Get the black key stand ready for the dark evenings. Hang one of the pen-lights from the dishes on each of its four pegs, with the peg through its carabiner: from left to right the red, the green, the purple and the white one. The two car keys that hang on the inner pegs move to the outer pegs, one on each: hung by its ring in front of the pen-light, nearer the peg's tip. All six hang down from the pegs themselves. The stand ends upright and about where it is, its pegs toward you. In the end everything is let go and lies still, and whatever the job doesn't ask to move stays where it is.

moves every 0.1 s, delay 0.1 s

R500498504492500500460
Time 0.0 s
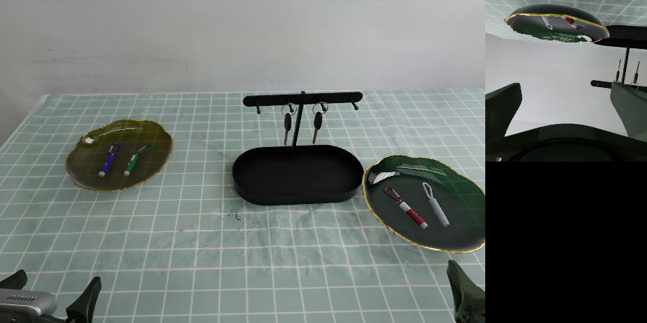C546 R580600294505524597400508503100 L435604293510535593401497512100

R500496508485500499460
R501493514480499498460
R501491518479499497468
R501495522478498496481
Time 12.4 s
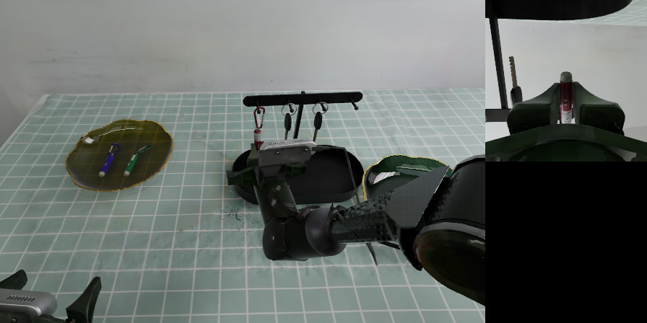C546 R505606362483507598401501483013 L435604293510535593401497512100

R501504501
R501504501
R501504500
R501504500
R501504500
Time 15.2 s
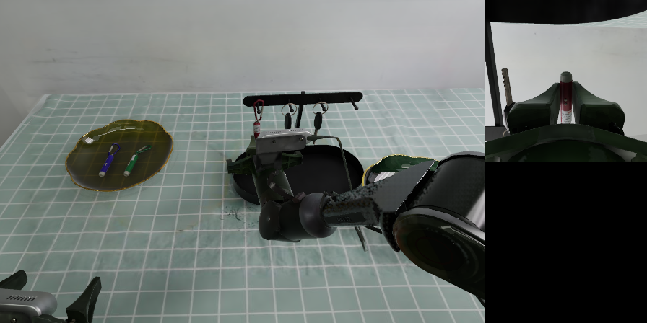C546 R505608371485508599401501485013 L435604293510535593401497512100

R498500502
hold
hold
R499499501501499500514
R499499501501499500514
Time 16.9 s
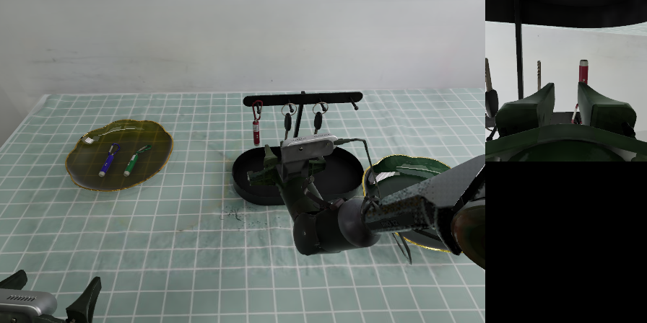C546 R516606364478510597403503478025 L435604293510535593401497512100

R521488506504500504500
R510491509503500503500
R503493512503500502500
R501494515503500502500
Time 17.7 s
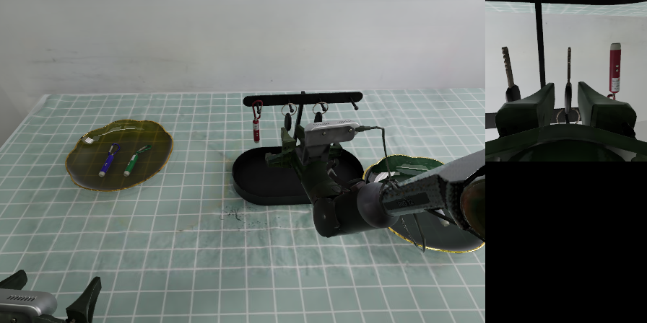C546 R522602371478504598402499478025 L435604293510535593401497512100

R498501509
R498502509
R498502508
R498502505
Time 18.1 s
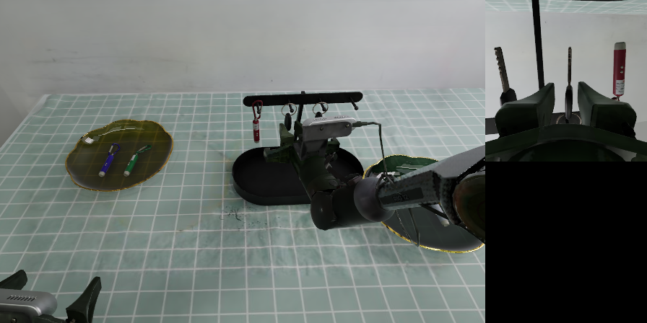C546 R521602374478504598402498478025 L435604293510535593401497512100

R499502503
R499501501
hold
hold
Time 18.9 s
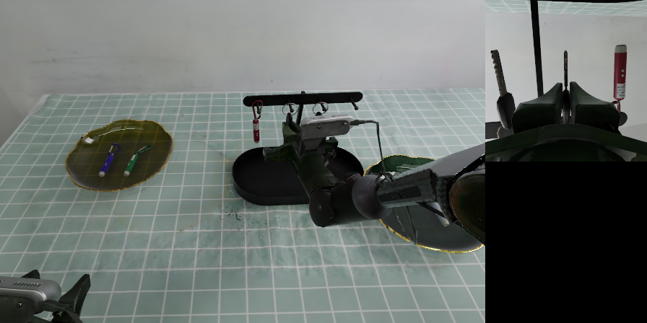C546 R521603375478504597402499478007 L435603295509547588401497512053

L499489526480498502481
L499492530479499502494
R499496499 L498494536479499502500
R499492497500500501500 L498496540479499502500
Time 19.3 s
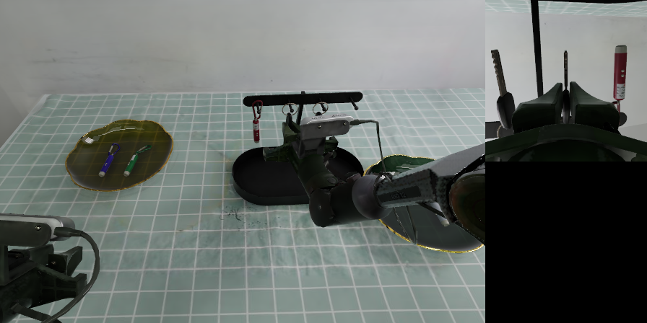C546 R521603375478505597402499478007 L435600303506564576401497510035

R499493497 L499498528486499501500
R500493491 L499500528487499500500
R500494485 L498502532486499500500
R501495483 L499501532487500501500
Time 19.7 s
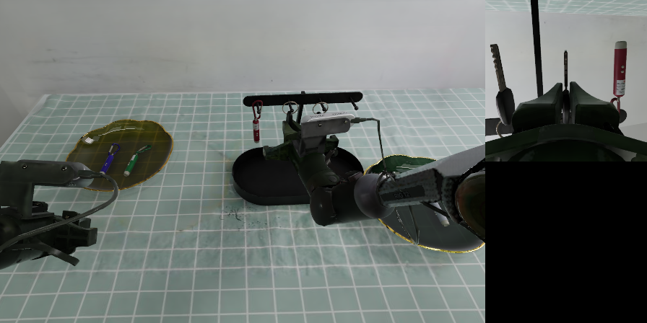C546 R522601373478505597402499478007 L435600316504578562400498510035

R500495481 L499503534488500501500
R500495480 L498505536488500501500
R500495479 L498505539488500501500
R493495480 L497507540489500501500
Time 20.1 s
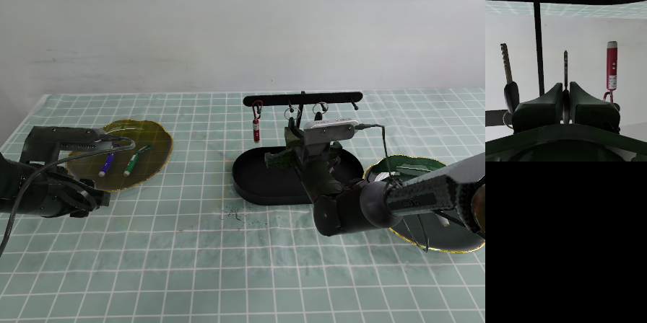C546 R521602368478506597402499478007 L434601328503586550400498509035

R486494481 L497509540489501501500
R481494482 L497510540489501501500
R479495487 L497511540490501501500
R477494492 L497513539490501500500
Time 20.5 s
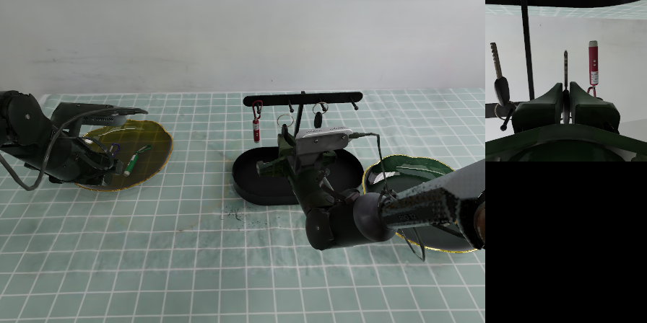C546 R516602363478506597403499478007 L434605343503592540400499510035

R475493496 L497513539491502500500
R478496502 L497515538492502500500
R482500505 L497517537492502500500
R485502507 L498517535492502500500
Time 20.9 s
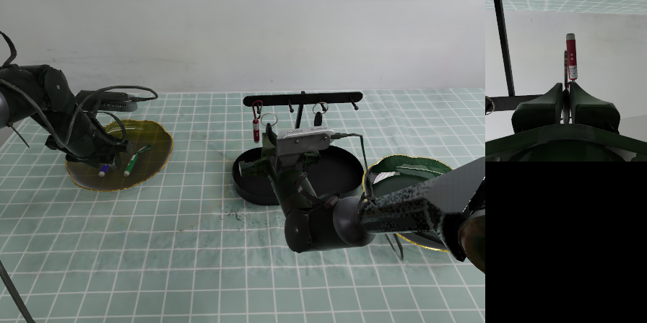C546 R508599363478504597403499478007 L432610356503595532401499512035

R491502505 L499520533492502500500
R495502501 L499520529493501500500
R497501499 L499519524494501500500
R498502498 L499516519495501500500
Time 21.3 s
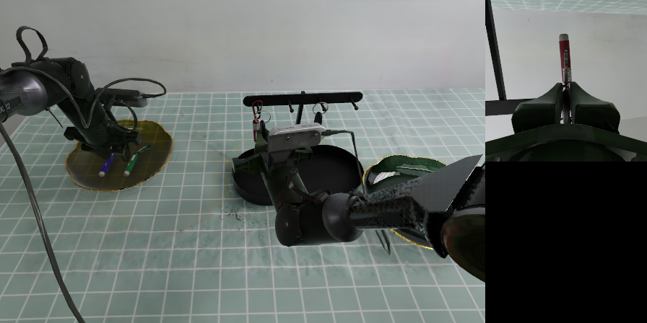C546 R507600365478504598402499478007 L432617366503597525401499513035

R498501498 L499514513495501500500
R498501498 L499513508496501500500
R498501499 L500511505496501500500
R498501499 L500509503497501500500
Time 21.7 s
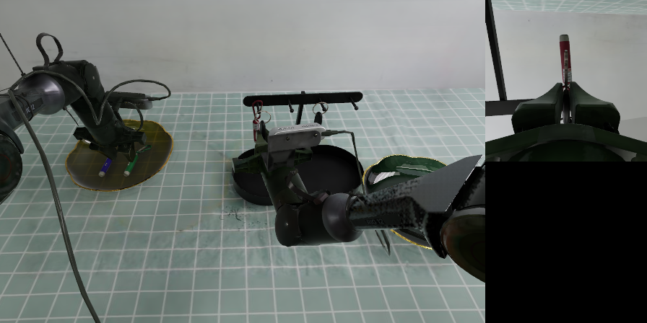C546 R506600365478504598402499479007 L432623371503598521401500513035

L500508503497501499500
L500507503
L500507503497501500500
L501507503497501499500
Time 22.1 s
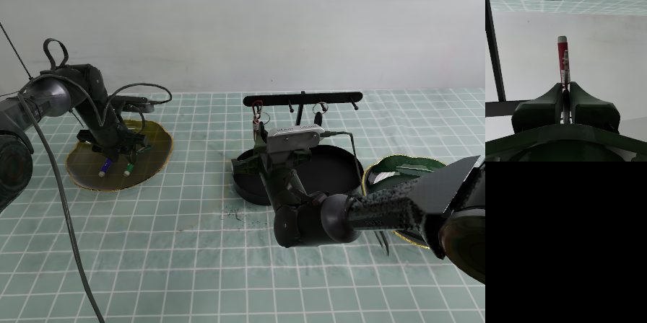C546 R506600365478504598402499478007 L431626373503598519401500514035

L502504501
L502501499
L502499499
L502499499
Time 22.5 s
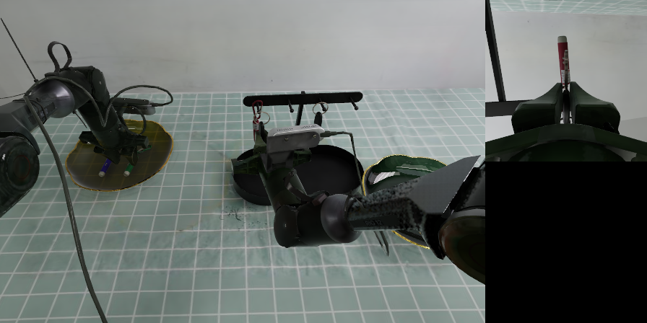C546 R506600365478504598402499478007 L431627373503598517401500515035

L502499499
L502499499
hold
hold
hold
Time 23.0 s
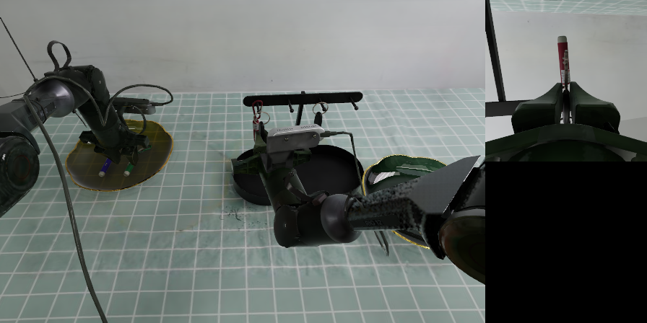C546 R506600365478504598402499478007 L432627373504598517401501515035

hold
hold
R499500503 L499506500
R498500506 L498511500
R498501506 L498511499
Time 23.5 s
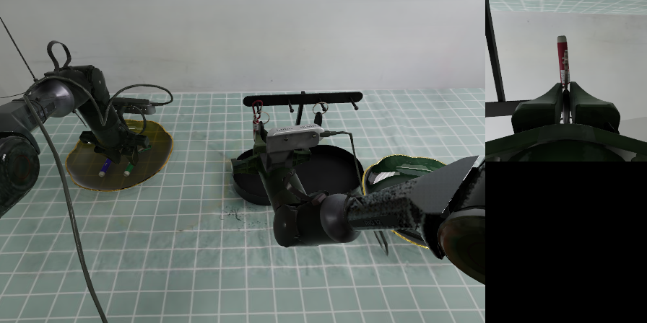C546 R506600365478504598402499478007 L432627373504599516401501515035

R499502507 L500513499
R500502508 L501512501
R501502510 L502511502
R502502510 L502511502
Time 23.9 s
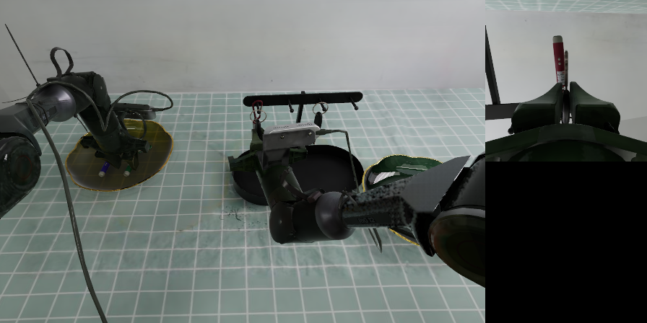C546 R504600367478504598402498478007 L431630372504599515401502515035

R502503510 L502511501
R501503509 L501512501
R501502507 L501509501
R501502504 L502506501502500500466
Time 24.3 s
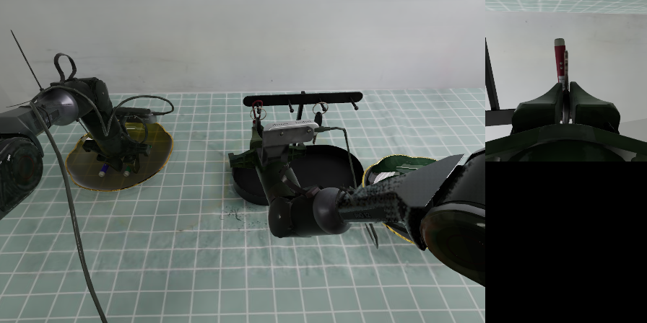C546 R505601369479504598402498479007 L431633372504599516401502515035

R501501503 L502506501501500500466
R502501502 L501506500501500500481
R502500502 L500506499500500501488
R502500502 L500506499500500501488
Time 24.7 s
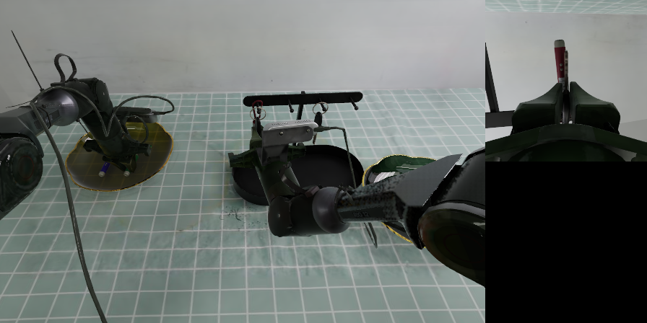C546 R505601370478504598402498478007 L432633373504598517401502514013

R501500502 L500505499500500501488
L499505499
L499505499
L499504500
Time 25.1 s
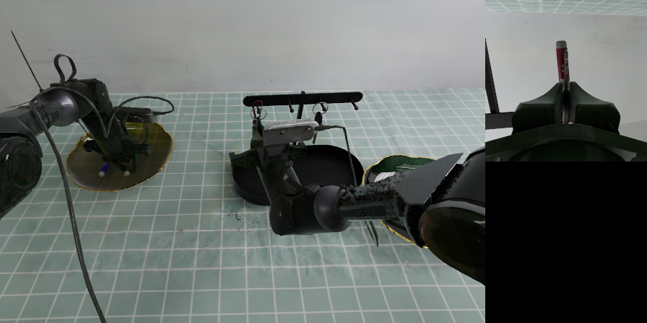C546 R505601370478505597402499478007 L432633373504598518401502514013

L499504500
L499504500
L499504500
L500504500
L500504500
L499504500
L500504500
L500504500
L500504500
L499504500
R501500500500500500519 L499494500501500500490
R501500500500500500519 L500485500503500500490
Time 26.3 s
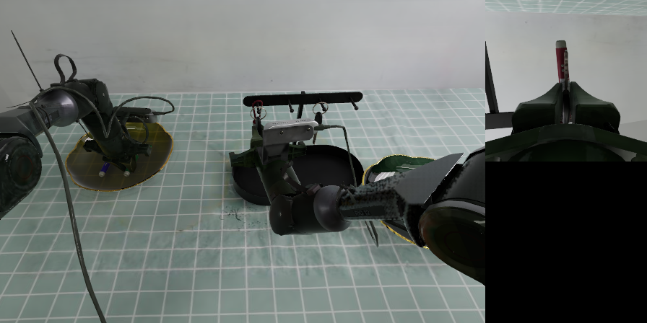C546 R505601370478504597402499478014 L432633373504598518401502514013

R500500500500500500511 L505473496508499498490
L511460492513499495490
L510460494512499495490
R502500491499499499500 L518457494515499493490
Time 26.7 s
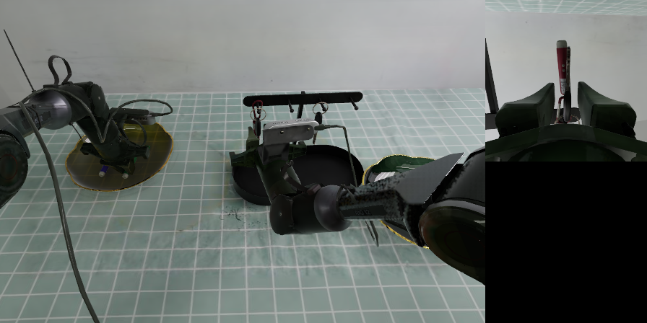C546 R505601370478504597402499478025 L433628369506597524401503513013

R503500483497498498500 L526459490516499492490
R504501479497498498500 L529461487516500492490
R509502476493496497508 L534463488517500492490
R515504473489494495508 L536464487518500491490
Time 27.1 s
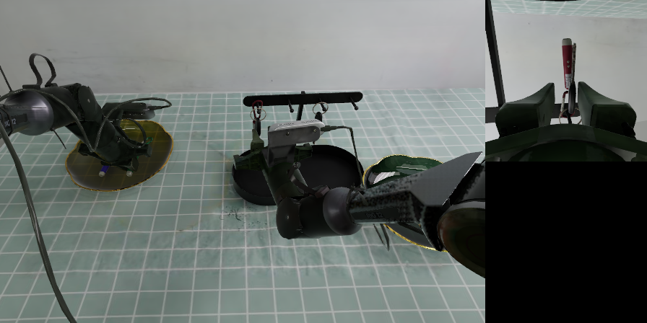C546 R508601366477508597403500477029 L440621363512592536401508513013

R518505472486493495500 L538466486518500491490
R526506475485495495500 L540467486519501491490
R534508478484496495500 L541468487519501492490
R538509479484497495500 L542469487519501492490
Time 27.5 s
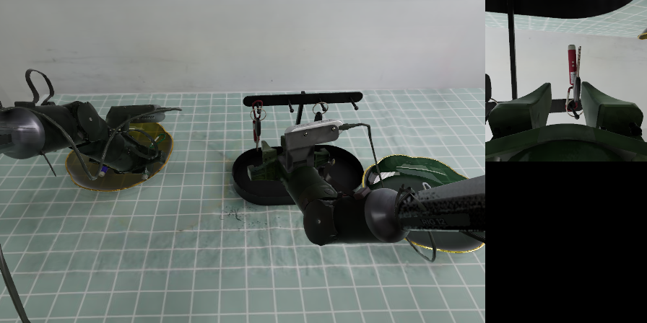C546 R515601357472524593404501471033 L452616356520584550402514515013

R540510480484498495500 L542470489519501492490
R541511482484500496500 L542471490519501492490
R542512482484500496500 L542472490519501493490
R530510487488500497500 L531474495514500494490
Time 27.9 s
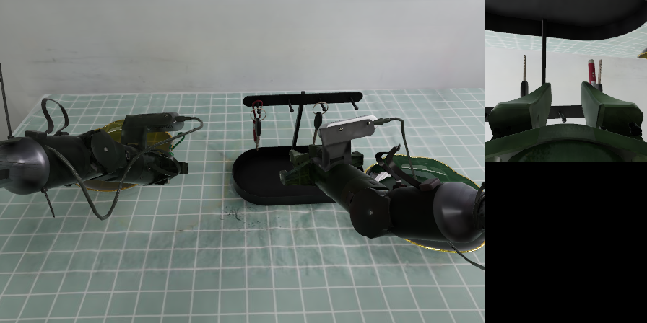C546 R529602352472540587405500469033 L465613351526573563403517519013

R530510487488501498500 L532475496514500494490
R534510487487503498500 L536475496515500494490
R541511485485504497500 L541475494516500493490
R530510488489503498500 L531476496513500494490
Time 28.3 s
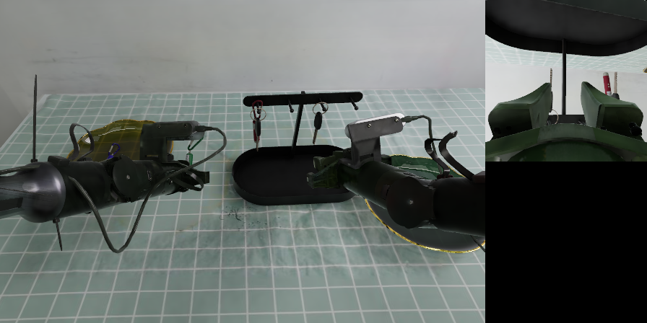C546 R540604348475552582404498472033 L476611347529564571404518523013

R531511488489502497500 L531477498513500495490
R535512487487503497500 L536478499514499495490
R541513486485505497500 L543478499516499495490
R529510489488504498500 L531484500512499496490
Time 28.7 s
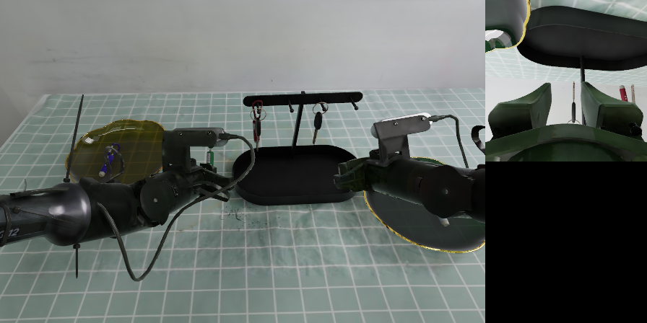C546 R551607345480563575403499476033 L487608346531553579405517526013

R528509490488504498500 L531485502512498496490
R531507492488504497500 L537485503513496496490
R537508491486505497500 L544484504515495495490
R540509491484506497500 L545482508517493495490
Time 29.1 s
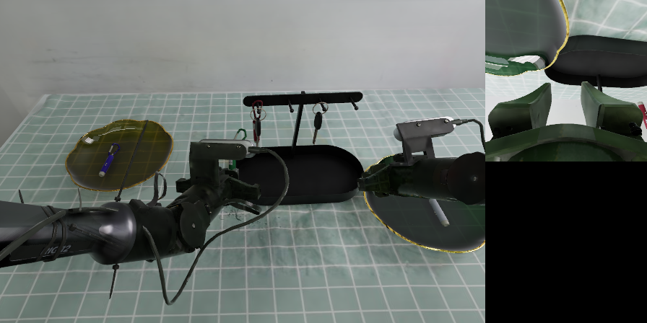C546 R562610342486573566402498481033 L498609345530543586404515526013

R541510490483506497500 L544481512518491494490
R535510491485505497500 L536482512516491494490
R535514490483505497500 L532482513516490494490
R536517490481506498500 L531483515516488493490
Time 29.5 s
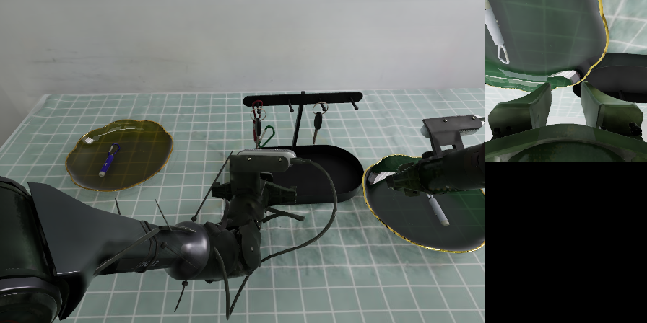C546 R575611339493584554401499488033 L510608348523526594403513520013

R530515492483505499500 L526484513513490494490
R530517491482505499500 L521485515513489493490
R532518491480505499500 L518486517512488492490
R525515492484505500500 L514486514510490493490
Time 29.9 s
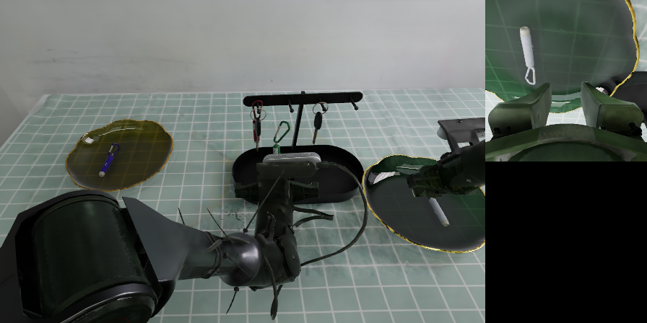C546 R586616337497593538400500493033 L517608353512512599401514510013

R523516492484504500500 L509487511506494494490
R520516492484503500500 L506487509504497495490
R519517493484503500500 L506487509503499496490
R514513493488503500500 L505486507502499496490
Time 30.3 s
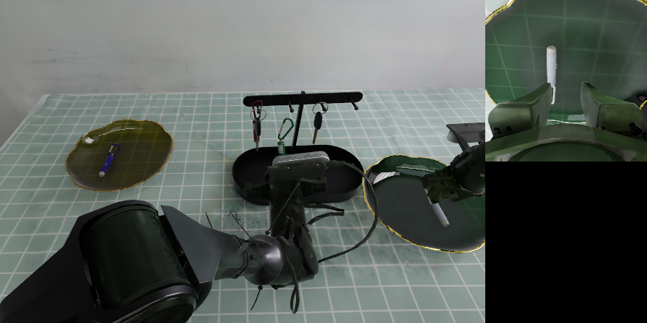C546 R593620335499597522400500495033 L519609355507507600401515506013

R509513494489502501500 L505486507502500496490
R506513495490502501500 L504486508502500496490
R505513496491501501500 L504486508501500496490
R504512496491501501500 L505486507501500497490
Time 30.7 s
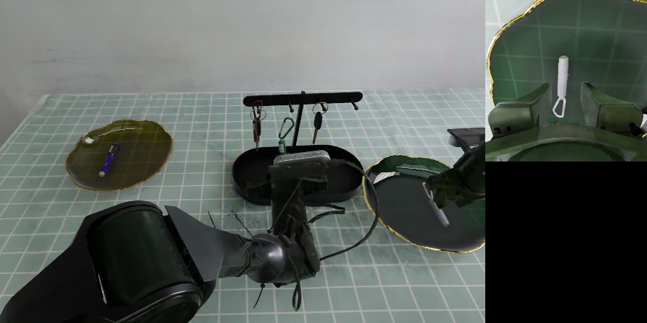C546 R596623335499599513400499496033 L519609356506507600401516505013

R504511496492501501500 L506486507501501497490
R503511495492501501500 L506487506501501497490
R503511495492501501500 L506489507501501497490
R502509496494501501500 L506488506501501497490
